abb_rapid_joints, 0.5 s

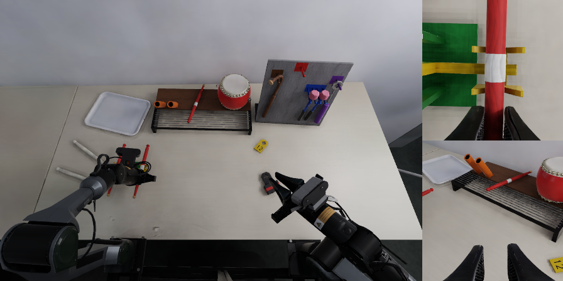R joints 41 29 -24 -3 21 3, 178 -160 267, 73 59 -35, 63 -77 0, 17. L joints -2 85 -30 -5 25 8, 250 291 57, 27 -2 -96, -10 -100 -1, 12. Camera 0 0 850, 45 3 -89, 2 -100 -2
T_ROB_R: MoveAbsJ [41.3,28.8,-23.5,-2.6,20.6,2.9], vmax, fine, tool0;
T_ROB_R: g_MoveTo 16.5;
T_ROB_L: MoveAbsJ [-2.5,84.5,-29.9,-4.9,25.3,7.7], vmax, fine, tool0;
T_ROB_L: g_MoveTo 12.3;

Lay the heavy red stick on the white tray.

T_ROB_R: g_MoveTo 16.0;
T_ROB_L: MoveAbsJ [-2.3,85.3,-29.7,-5.3,25.0,8.2], vmax, fine, tool0;
T_ROB_L: g_MoveTo 25.2;
